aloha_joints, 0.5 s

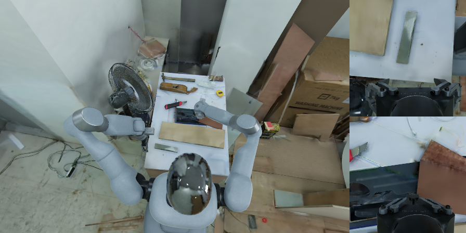R joints 25 74 -95 69 161 -18 49, 631 -104 27, 30 -5 -95, -15 -99 1, 0. L joints -71 -53 144 -121 -69 19 23, 334 243 100, 1 -14 -99, -100 -9 0, 101. Camera -104 45 1343, 48 3 -88, 9 -100 2
[-1.242, -0.921, 2.519, -2.106, -1.213, 0.334, 0.402, 0.99, 0.440, 1.299, -1.660, 1.204, 2.811, -0.315, 0.849, 0.00]

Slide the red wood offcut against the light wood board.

[-1.242, -0.921, 2.519, -2.106, -1.213, 0.334, 0.402, 1.00, 0.336, 1.199, -1.507, 1.250, 2.680, -0.328, 0.913, 0.00]
